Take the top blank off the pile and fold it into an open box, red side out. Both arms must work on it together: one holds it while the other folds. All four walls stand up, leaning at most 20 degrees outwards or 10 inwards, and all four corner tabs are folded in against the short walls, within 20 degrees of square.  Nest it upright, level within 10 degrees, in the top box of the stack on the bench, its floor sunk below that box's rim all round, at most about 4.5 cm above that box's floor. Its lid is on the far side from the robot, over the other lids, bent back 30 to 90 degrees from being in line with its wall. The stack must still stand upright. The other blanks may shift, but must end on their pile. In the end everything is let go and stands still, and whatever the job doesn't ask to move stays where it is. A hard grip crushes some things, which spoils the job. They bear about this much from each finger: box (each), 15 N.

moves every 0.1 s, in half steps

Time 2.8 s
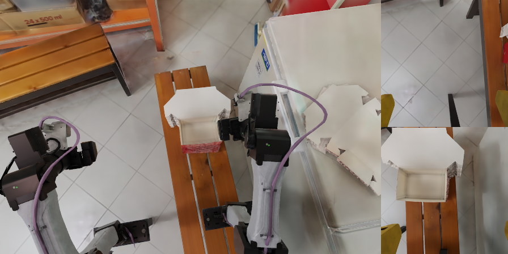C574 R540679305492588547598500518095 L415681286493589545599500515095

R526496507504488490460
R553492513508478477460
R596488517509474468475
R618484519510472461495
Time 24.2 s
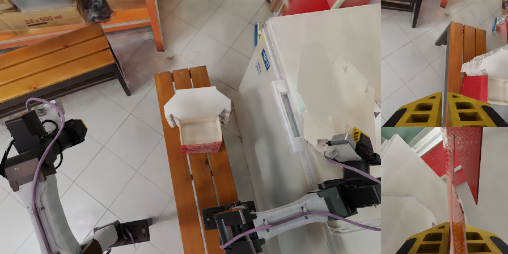C574 R614657297518507598556417496003 L420677306514575564589462526005

R421472620514450566500 L529450581529492449500
R411476616508448568500 L531450576527496448500
R403478613504448568500 L530448574527498448500
R395478607499448567500 L530446570525500449500
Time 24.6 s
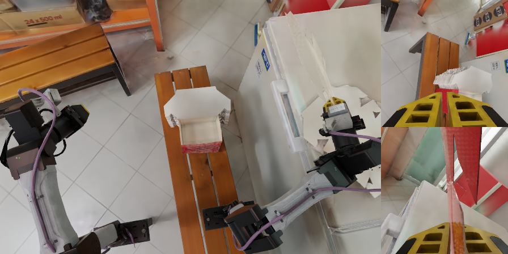C574 R600655318489505599580441512003 L423673316528563572576439524005

R387478604495448567500 L531444565523502450500
R377480597488448567500 L529444562520504449500
R371480591483448565500 L530444557518506449500
R363484581478448563500 L531446550517510450500
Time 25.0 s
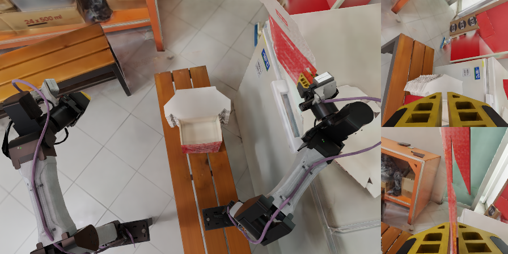C574 R580654337461503592588471538003 L426668325541550576559422520005

R356486576475448562500 L532446547517512452500
R348490566470446560500 L530446542515514453500
R343490559467446557500 L529446540514516454500
R336490547461446553500 L529448534510518455500
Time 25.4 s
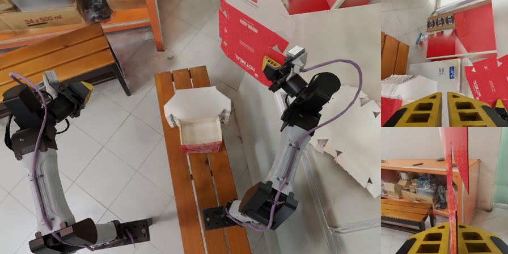C574 R554655350436501577577506563002 L430664331553537576540410515005

R332490538459446549500 L529450529508520456500
R327494525454446547500 L529450523507524458500
R323498516453446543500 L529452518505524459500
R320500504450446537500 L528458515504526462500
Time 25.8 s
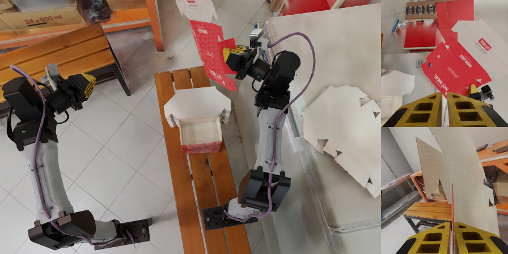C574 R524656356417500556551539577002 L433660335565524572522403513005

R320500493451446533500 L526462511503526464500
R352498486462456524500 L519472510502522473500
R387500483476464514500 L512482508501518482500
R443496486490480506500 L509486505503512490500
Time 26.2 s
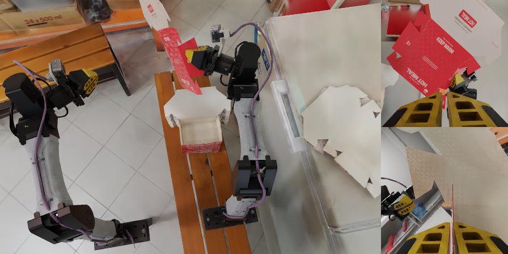C574 R498658355406499535527561575002 L435659337573516566510401513005

R477490492501490502500 L505486502504508494500
R498490494504496500500 L504486500506506498500
R502490495506496500500 L504488500506506498500
R505492496508496499500 L504490500504506499500
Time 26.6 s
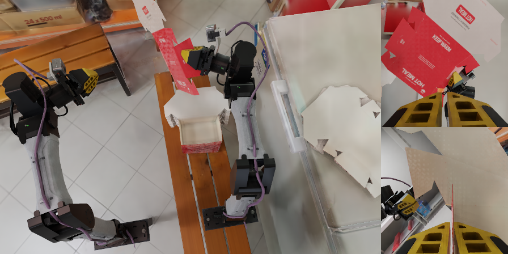C574 R496657355406499533525563574002 L435658337575515565508401512005

R506492498508498499500 L504492500504504499500
R506492498508498499500 L503494501
R503494497508498499500 L501496502
R503496497506498500500
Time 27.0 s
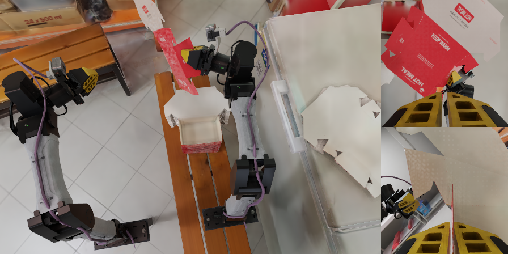C574 R496656354405498532524561575002 L435657337576513564508401511005

hold
hold
R503502503
R503504503
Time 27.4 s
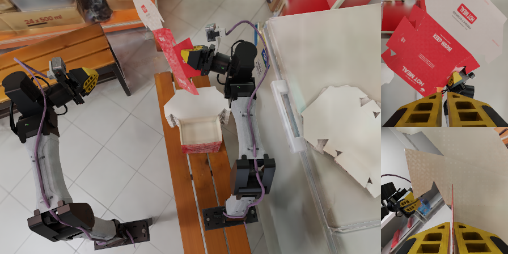C574 R496656354405497531523560577002 L435657338576513564508401511005

R503504503
R501504502
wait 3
R501504502496504500500 L503500503504498505500
R501506504491506499500 L504502505510498509500
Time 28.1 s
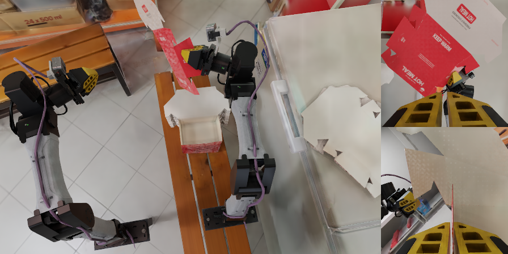C574 R496656354405497532524560577002 L435657338576513564508401510005

R500502500490510497500 L509504505514496514500
R501496497488512496500 L514506507518496517500
R501488493487516494500 L519512505519494520500
R502476488487518494500 L521512504522494521500
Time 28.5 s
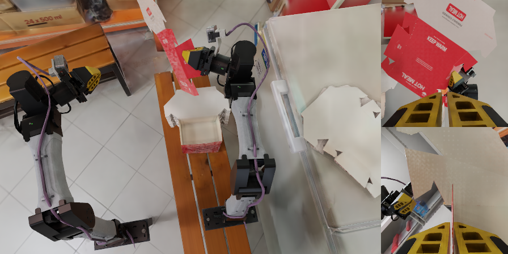C574 R497660356407502536529565570002 L437659340575514565514401505005

R503460481487524494500 L525508503532492530540
R505448476486528493500 L530500499541490537540
R502442469485532491500 L541496494550488543538
R499442466483532490500 L546494490553488545517
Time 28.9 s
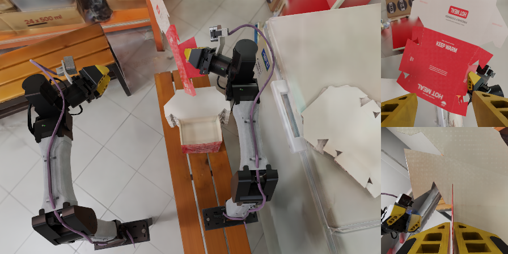C574 R499656355413509549540569560002 L443662340571515568528404492055

R501450465481536490500 L546496490558486548509
R506458467477538492500 L544496491559486550500
R511470470475540493500 L542498485561484549500
R514476471474540495500 L541496484561482549500
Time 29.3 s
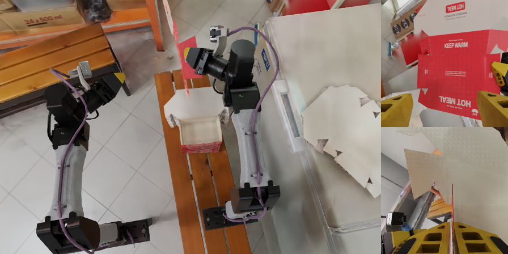C574 R499651352423518561553572545002 L453666338567513573547416472060

R515478468473540498500 L538496476562482546500
R516476465473542498500 L537492474562482546500
R518474465477542501500 L531490470561480544500
R520474464477542503500 L530488466560478542500
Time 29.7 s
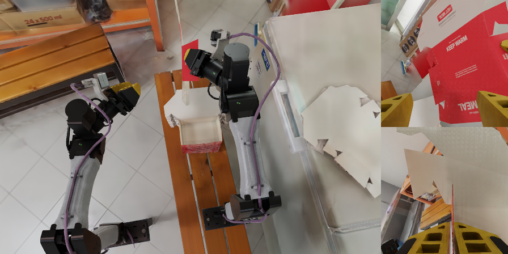C574 R500651349436529571561575525002 L461669334562508578563436456060

R524480464478540505500 L525488460558478541500
R526482468478540505500 L520488458557476540500
R525482466478540505500 L514490455556476538500
R524482464479540506500 L514492454554476537500
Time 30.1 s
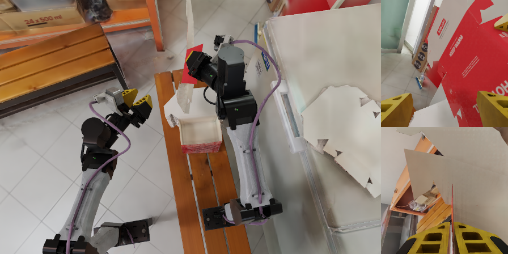C574 R503651347449538578564577504002 L468671327557501582575459448060

R526482464481538507500 L509494453550476534500
R528486463484536509500 L507492452547476531500
R529486465484534509500 L501492450544476528500
R526484464487532510500 L499496449540478525500
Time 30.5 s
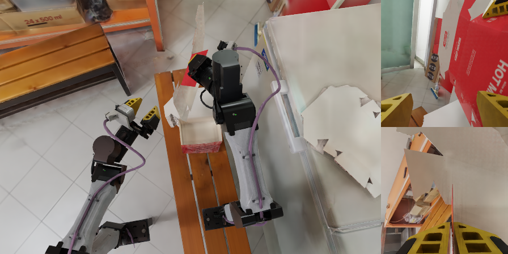C574 R506653344461545580562577486002 L472674320553493585583480447060

R523480465491528510500 L496498454534480521500
R519482467493524509500 L494500459531482518500
R518478469495520509500 L493500466525484514500
R514476471497516508500 L491502467520486511500
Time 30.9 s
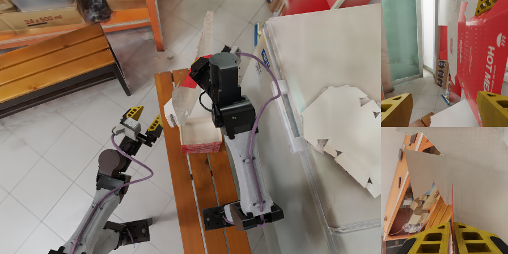C574 R508654342468549581558578476002 L473675314550488586586492449060

R508472473500512506500 L492502475515488509500
R503472475504506505500 L492502480509492505500
R502472478504504505500 L492502486506492504500
R502472478506502504500 L492504490505494502500
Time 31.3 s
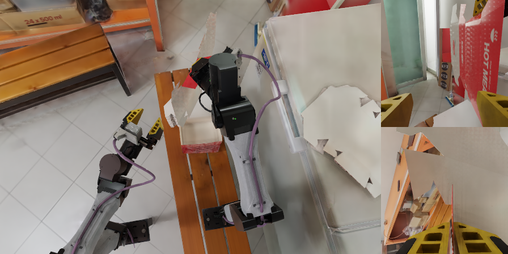C574 R509654341470550581557578473002 L473675312548485586587497451060

R503472480505502502500 L492504490503494503500
R501472480505502502500 L492504490503494501500
R501474482505502502500 L493506492503494501500
R499482487 L493506492
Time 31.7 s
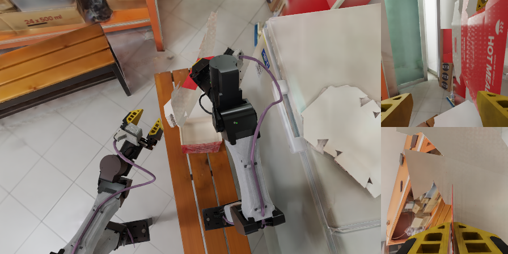C574 R509650339470548583556579474002 L473676312548485587587497451060

R500492496 L493504492
L494498496
R500506504 L497496497
R498508505
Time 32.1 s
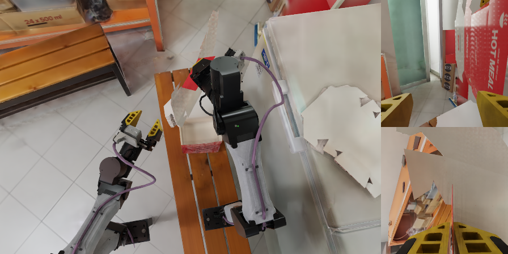C574 R509649338470547583555580475002 L472675311546484587588498453060

R498508505
R498508505
R498506505
R498508505
R498506505
R499506503
R499504503
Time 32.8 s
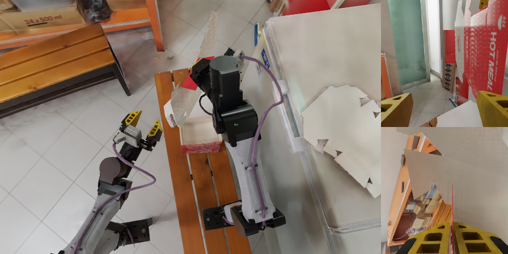C574 R509650339471548583555579474002 L472675311546484587588498453060

hold
hold
L509502501498494501500
L517502500498486501500
L538500493497486499500
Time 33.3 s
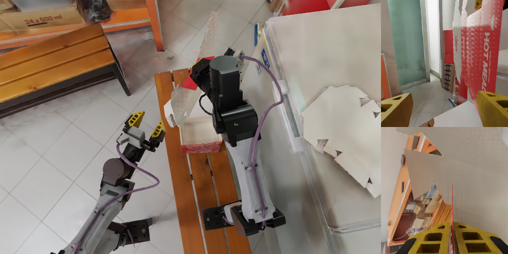C574 R509650339471548583555579474002 L474675310546483587588498453060

L550500491497484499500
L560498493496488500500
L562496499496492501500
L554490521498494501500
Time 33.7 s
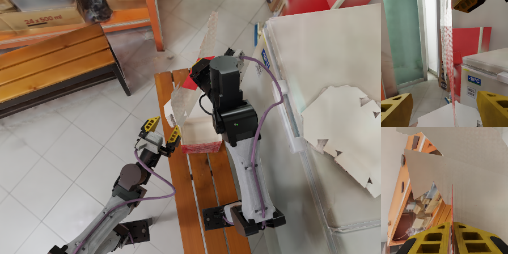C574 R509650339471548583555579474002 L488676306546485588588497453060

L547484537500496500500
L537482554
L531478561
L527472562504498499500
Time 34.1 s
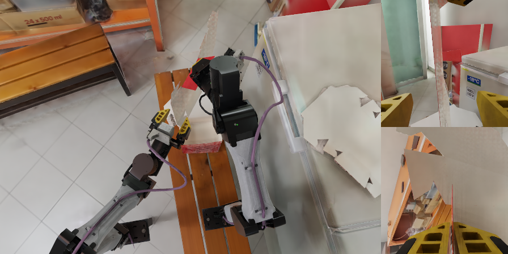C574 R509650339471548583555579474002 L495676314545487588589498454060

L525472563
L522474556
L518478551
L514482540
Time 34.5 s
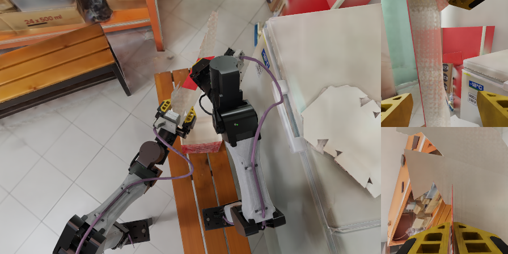C574 R509650339471548583555579474002 L499674321545486588589497455060

L511484532
L505488524
L503492518
L503494514501500502460
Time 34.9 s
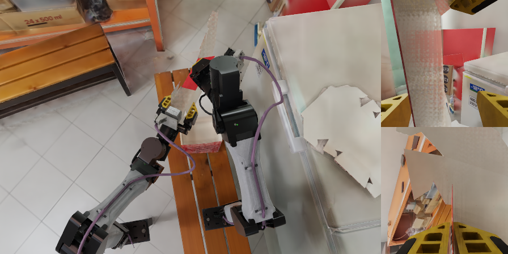C574 R509650339471548583555579474002 L499673323544485588589497455051

L503496514501500502460
L503496514501500502464
L502498510498500501485
L500500506498500501494
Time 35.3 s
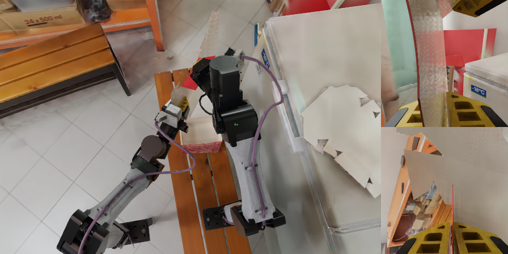C574 R509650339471547583555579474002 L499672325544484589589498455003

hold
L503502501
L504504500
L504504500
L504502500
L502502499
R499502496
R497502497
R497502497
R499502496
R499502496
R499502496
R497502497
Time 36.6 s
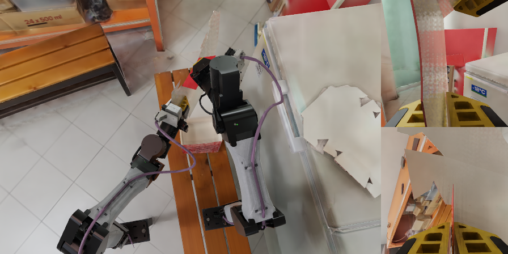C574 R510650339472547584555579474002 L499672325544485589589498455003

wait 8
L500500500502502506500
L500500500504502511500
L498500501509502518500
L494500502512500525500
L491500504515500533500
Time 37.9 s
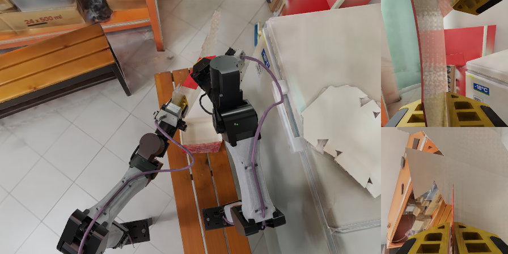C574 R510650339472547584555579474002 L498672326545485588589504455003

L489500504517500536500
L485500506518500540500
L485498506519500542500
L483496507520500544500
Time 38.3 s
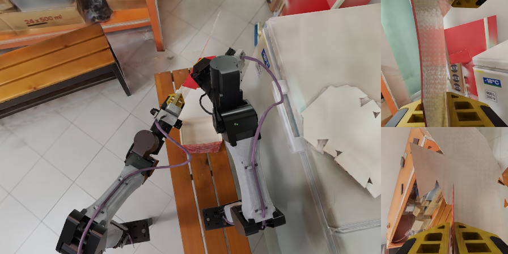C574 R510650339472547583555579474002 L495672327548485586587523456003

L483494507520500544500
R497498497 L481494507520498544500
R497498497 L481492507520498544500
R497498499 L480492508519496542500
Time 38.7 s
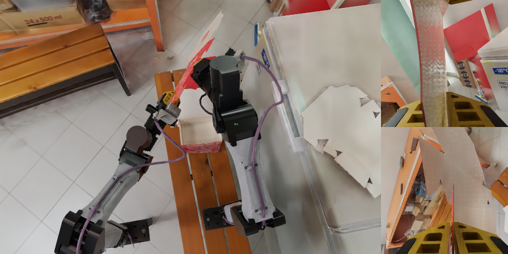C574 R510650339472548583555579473002 L492671329551486585581540458003

R497496499 L480490508519496542500
R497496499 L480488508519494542500
R497496499 L480486508519494542500
R497494499 L480484508518494540500
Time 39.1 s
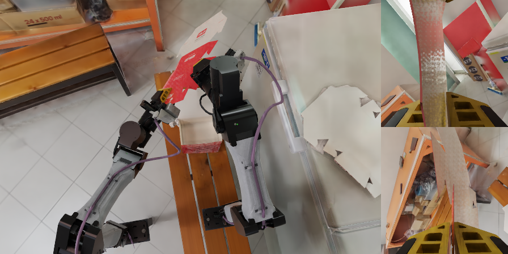C574 R510650339472548583555579473002 L489669330554489583570560462003

R497494499 L481484507517494536500
R498494501 L483484507517494532500
R498496501 L483484507516492530500
R498496501 L485482506514492524500
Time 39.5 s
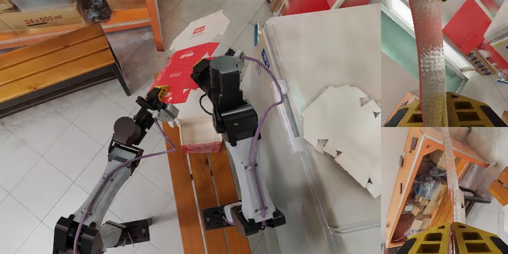C574 R510650339472548583556579473002 L487667331556490582561572467003

R500494500 L485482506513492521500
R500496500 L487482505511492517500
R500494500 L486482503510492513500
R500496500 L488482503507490508500
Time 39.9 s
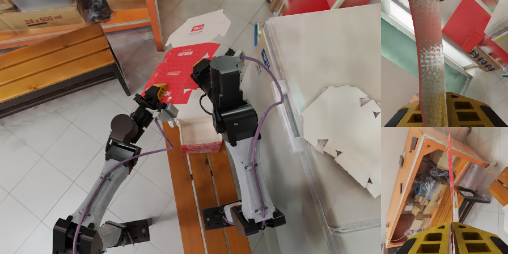C574 R510650339472548583556579473002 L486666332557492582554578470003

R500494500 L488484503506490504500
R500496500 L490484502505490502500
L490484502504490500500
L490486502504490500500
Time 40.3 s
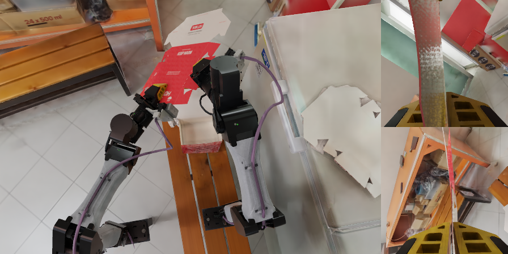C574 R510650339471548583556579474002 L486666332557492582553579470003

L488486503504490500500
L490486502504490500500
L491486504504492500500
L493488503504492499500
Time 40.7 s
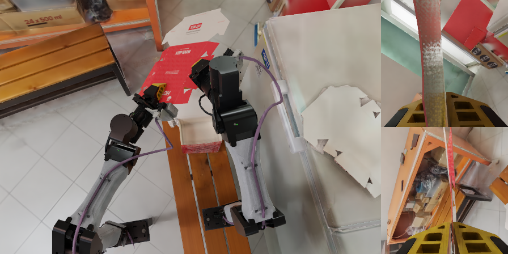C574 R508650338469548582556579475002 L485665332555492583554580472003

R508498503 L496488501
R516498507502508499500 L499490498
R518496508502510499500 L500492496
R518496508502510499500 L500492496
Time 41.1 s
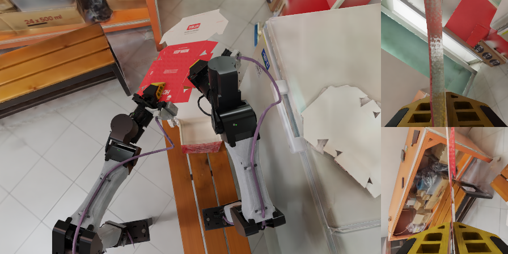C574 R507650338468548581556579475002 L484665333553492584554580474002

R518496508502508499500 L500492496
R518496508503508497500 L502492495
R516496507504508499500 L502492495
R510496504502506499500 L500492496
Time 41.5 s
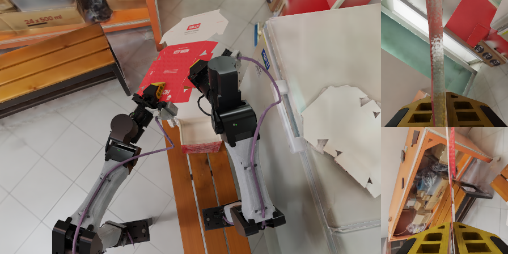C574 R507650338468548582555579475002 L484665333553492584554580474002

R510496504 L501492497
R506498504 L501494497
R503498503 L501494497
R503498503 L501496497
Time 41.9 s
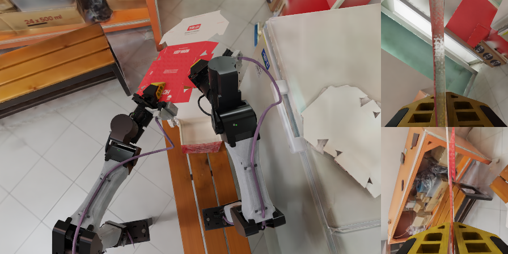C574 R508650338470548582555579474002 L484665333553491584554580474002

R503498503 L501496497
L499496498
hold
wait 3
R498500501500500500538
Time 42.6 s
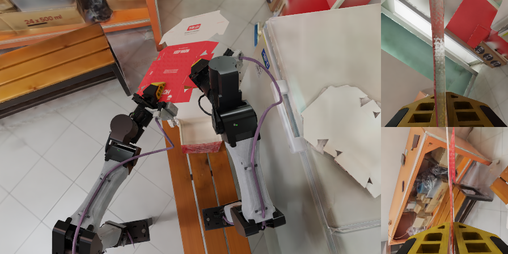C574 R508650339470548583555579474011 L485664333553491584554580474002

R498502501499500498538
R497502499499498498521
L499508503
R496506500 L500512504
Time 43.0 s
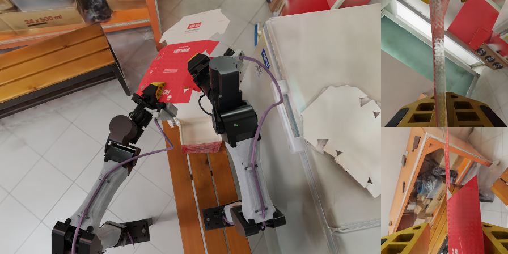C574 R509649339470547583555580474040 L485663332554489583555580475002

R496506500 L500512504
R496506500 L500512504
R495508498 L500512504
R487514490492490501500 L500510504
R482520483486482503500 L500510504
R477526475477470507500 L501510504
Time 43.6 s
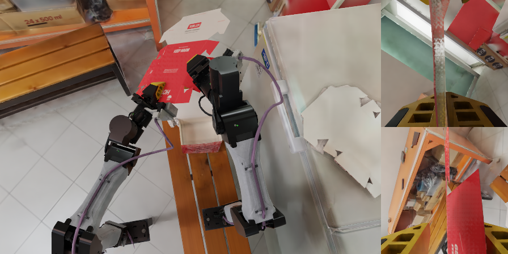C574 R508650337467549581556579475040 L485663332554489583555580475002

R471528471470462510500 L501510504
R470532469463456511500 L500510504
R467538466460452512500 L500510504
R469540465458454513500 L500510504
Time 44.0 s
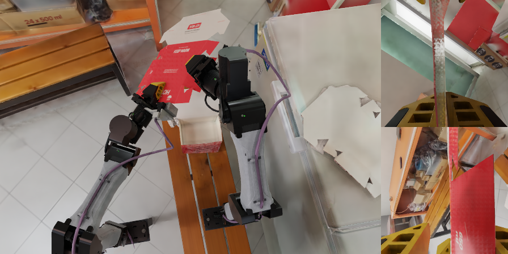C574 R505650336451555568556579476040 L485663332554489584555580475002

R472540464458456513500 L501508502
R475534471462462513500 L501508502
R479532476466468512500 L501506502
R483526485475476508500 L501506502
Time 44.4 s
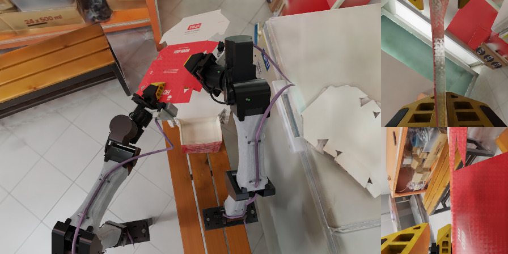C574 R503651335439559553556579476040 L485663332554490584554580475002

R484522493483482507500 L501504502
R485522495487488505500
R488522498489492504500
R491518499491494504500
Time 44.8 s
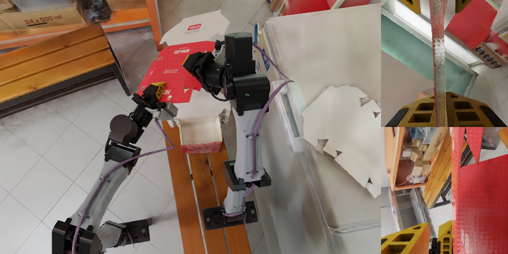C574 R502652336436559549556580477040 L485664332554490584554580474002

R493518499490496502500
R493518499490496502465
R493518499490496502465
R495520498490496502484
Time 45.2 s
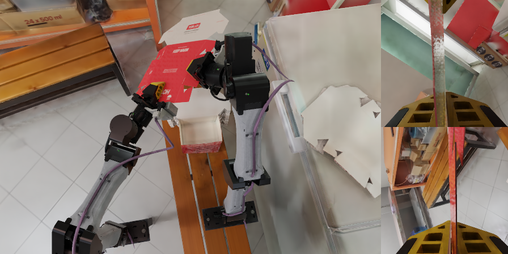C574 R502652336436560548556579476002 L484664333553490584555580475002

R493516499491496504500
R493514499493496503500
R492510497493496503500
R495506498494498502500 L499496498
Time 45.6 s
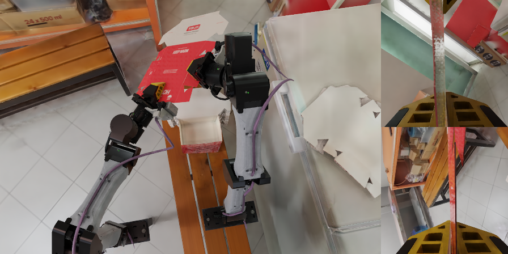C574 R502653336436560547556579475002 L484665333553491584555580474002

R497506497 L501496497
R499504496 L501494497
R499502496 L501492497
R499502496 L501492497
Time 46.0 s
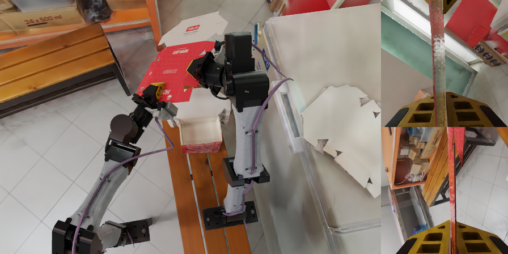C574 R502654336435560546555579474002 L484665333553491584555580474002

R499502496 L501492497
R499502496 L501494497
R499502496 L501492497
L501492497
L501492497
L502492499
